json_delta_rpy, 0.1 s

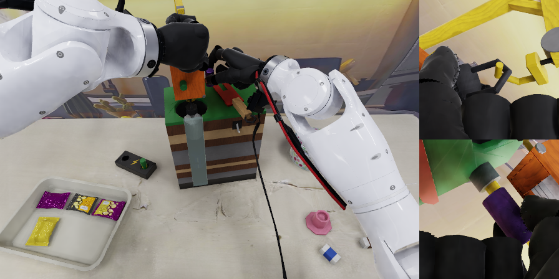R 585 -1 349, 7 93 -37, -100 8 0, 18, tips -28 -131 204, -16 -147 200, -30 -119 117, -5 -123 123, 0 -119 94. L 560 41 434, 86 14 -50, 16 -99 0, 26, tips -6 123 219, 0 151 207, -11 112 130, -3 124 111, 16 121 105. Camera 71 -10 673, 69 2 -72, -2 -100 -4

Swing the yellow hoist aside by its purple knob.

{"right": {"grip": 0.11}, "left": {"position": {"x": 0.0, "y": 0.4, "z": -0.9}, "grip": 0.00}}
